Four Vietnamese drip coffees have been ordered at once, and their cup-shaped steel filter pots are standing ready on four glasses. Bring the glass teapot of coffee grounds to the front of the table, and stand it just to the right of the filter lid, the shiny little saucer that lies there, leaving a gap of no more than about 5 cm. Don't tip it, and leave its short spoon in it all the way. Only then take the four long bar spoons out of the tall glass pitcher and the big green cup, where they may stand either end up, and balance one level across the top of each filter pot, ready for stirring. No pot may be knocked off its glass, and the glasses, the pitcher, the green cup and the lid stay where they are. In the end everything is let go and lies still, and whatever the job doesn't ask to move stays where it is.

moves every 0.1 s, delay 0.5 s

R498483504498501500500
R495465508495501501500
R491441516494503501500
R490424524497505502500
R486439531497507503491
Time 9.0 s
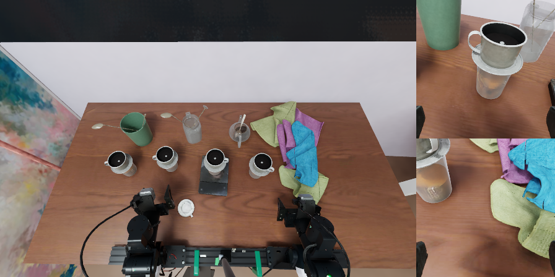C562 R578686279503554584600495500095 L449676289495533594599487509094

R484459533497508503491
R481474534496508503500
R488477526500508503500
R486479529502508503491
R482484532501507503491
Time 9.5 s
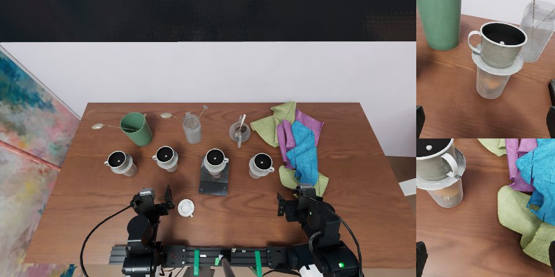C562 R574672283501565576600495503093 L449676289495533594599487509094

R476484539500506503500
R482488530501506503500
R481487530501506504491
R478484534501505504491
R473487541500505504500
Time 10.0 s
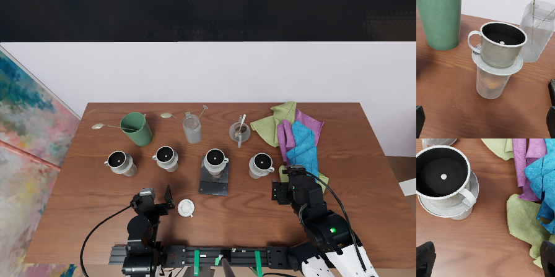C562 R567667293504573568600495500080 L449676289495533594599487509094

R479489531501504503500
R478489531501504503492
R475487535500505503492
R471490540498505503500
R479492529499504503500
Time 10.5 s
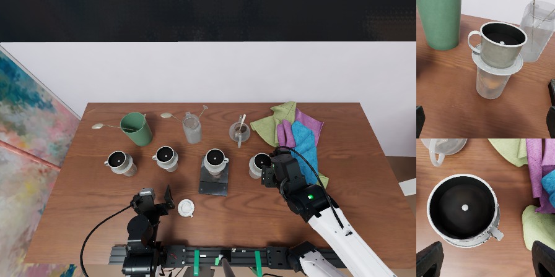C562 R559669305506579561600495497070 L449676289495533594599487509094

R479493529500504503490
R475492532499504503490
R469494539497504504500
R476496529498503503500
R480500530498503504492
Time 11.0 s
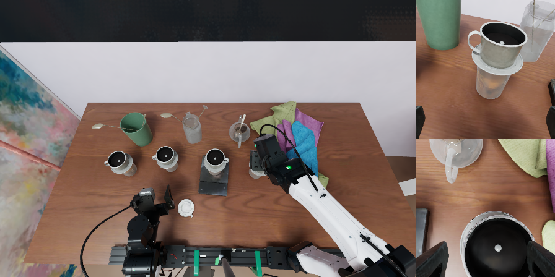C562 R550669318506583555600496495062 L449676289495533594599487509094

R481504532497503504492
R481508536496503505500
R485509530496503504500
R490506525497503504493
R494503523499503504493
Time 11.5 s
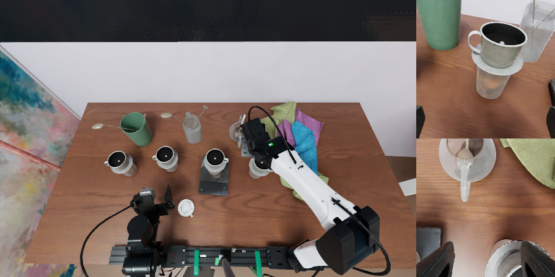C562 R543671329508587549600495492050 L449676289495533594599487509094

R496503521499503504500
R497503517499503503500
R497502515499503503500
R496501514500502503500
R496500514500502503500
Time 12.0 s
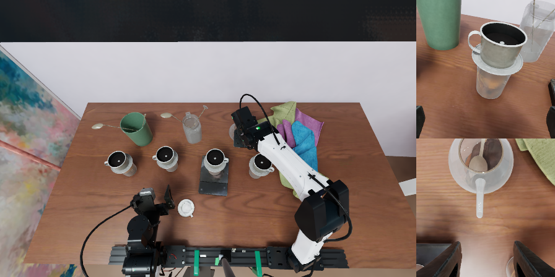C562 R537676339507590542600496491040 L449676289495533594599487509094

R497501514500502502500
R497502514500502502500
R498500511501502502500
R498499508501502502500
R498496507501502502500
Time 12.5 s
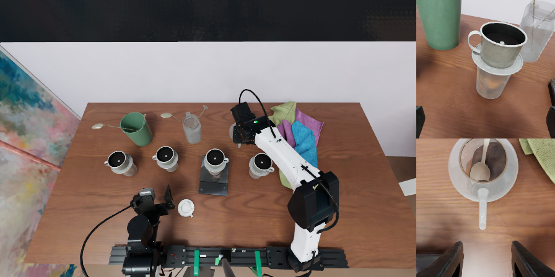C562 R537678344506592539599497490038 L449676289495533594599487509094

R498496507501502502500
R498497507502502502500
R499497507502502502500
R499498506
R499498505
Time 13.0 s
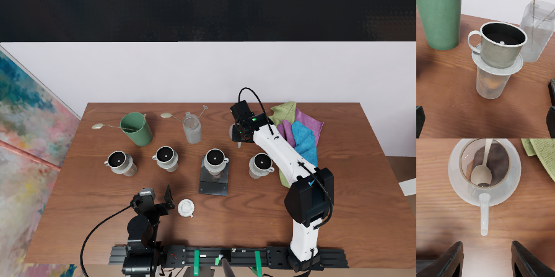C562 R536680346506593537599497490038 L449676289495533594599487509094

R499499503
R499499502
R499499502
hold
hold
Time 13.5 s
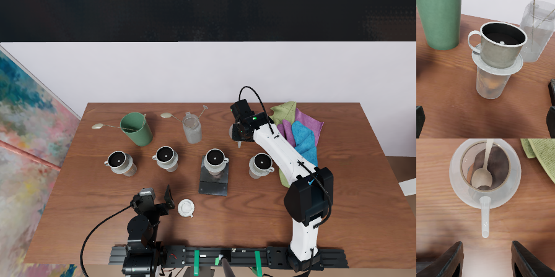C562 R536679347506592538599498489038 L449676289495533594599487509094

hold
hold
R500514502498500500500
R500528503496499500500
R500540502494499500500
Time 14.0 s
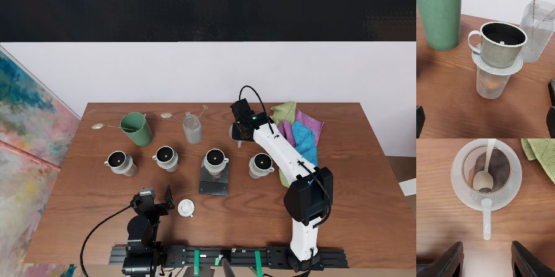C562 R536679347505592539599499488038 L449676289495533594599487509094

R501543499493499500500
R502535494493499499500
R503533492493499499500
R503530492495499499500
R503529491495499499500
R504526489495499498500
R504523490496499498500
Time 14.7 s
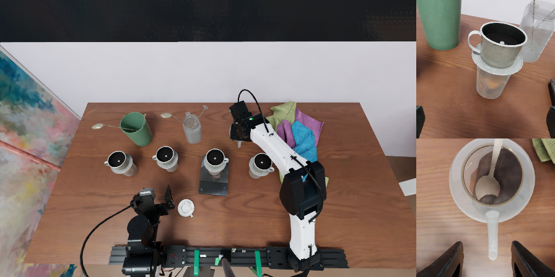C562 R535688351504593537599501488038 L449676289495533594599487509094

R504521490496499498500
R504521490496499498500
R504521490496499498500
R504521490496499498500
R504520490496499498500
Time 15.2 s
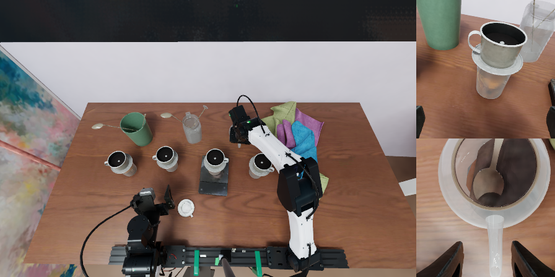C562 R535696351503593535599502488038 L449676289495533594599487509094

R504518489495499498500
R504516489495499498500
R504513490496499498500
R504512490496499498500
R504511490496499498500
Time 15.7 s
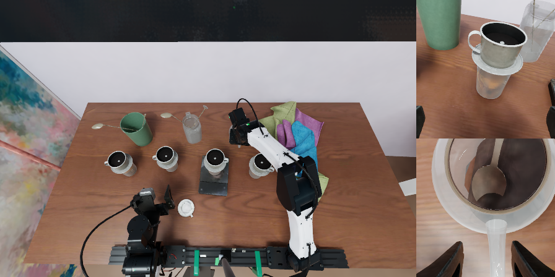C562 R535699351503593536599502488038 L449676289495533594599487509094

R504511490496499498500
R503509492497499498500
R502505495
R501503497
R500501498
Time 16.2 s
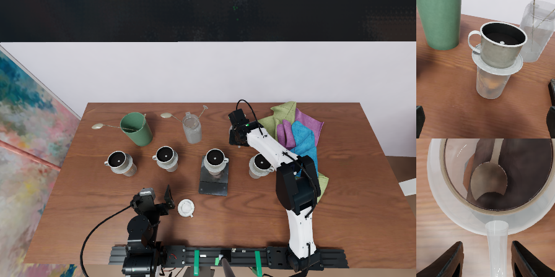C562 R535701351503594535599502488038 L449676289495533594599487509094

hold
hold
hold
R500500500500500500462
R500500500500500500462
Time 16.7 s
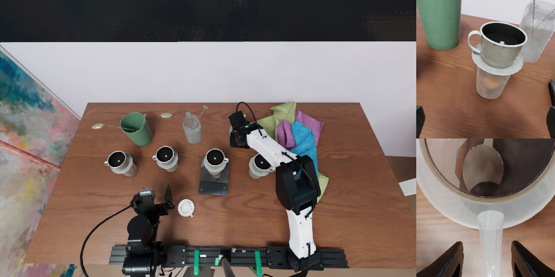C562 R536703349504594533599500488038 L449676289495533594599487509094

R500500500500500500487
R500500500500500500491
R500500500500500500491
R500500500500500500491
R500488500500502500491
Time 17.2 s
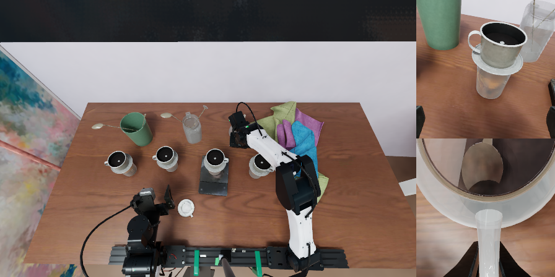C562 R536704349504595532599500488012 L449676289495533594599487509094

R500476500500504500491
R500461500501507500491
R500448504504509501491
R502437500507512502491
R503426497511514503491
R507418486513516503491
R502425496516513503491
R505427488515513503491
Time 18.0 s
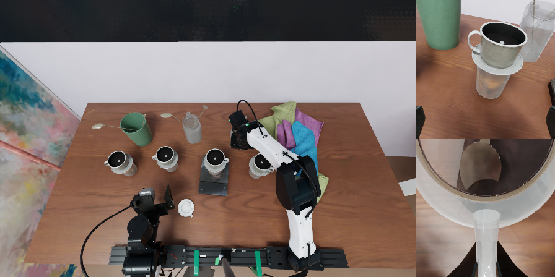C562 R538701344507597524599496486010 L449676289495533594599487509094

R511434476511514501491
R515433466509517500491
R515427467511519501491
R515424469512520501491
R515427470512520501491
